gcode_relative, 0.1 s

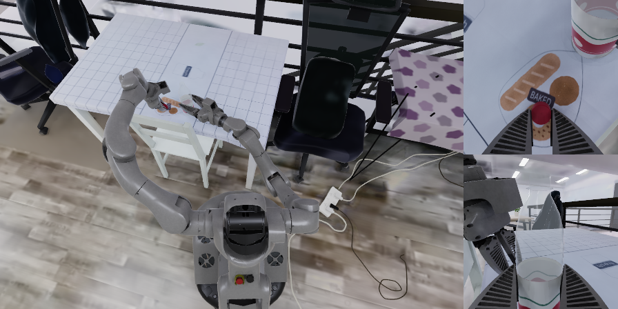R 637 265 90, 61 78 -11, 79 -61 2, 66. L 658 400 24, 35 -8 -93, -87 -40 -29, 28. Camera -194 39 1053, 47 0 -88, -2 -100 -1

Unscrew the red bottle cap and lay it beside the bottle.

T1 G91 G1 X-0.5 Y-1.0 Z-1.2 A0.0 B0.0 C0.0 S96.2
T2 G91 G1 X-0.2 Y-0.4 Z0.5 A0.0 B0.0 C0.0 S51.5
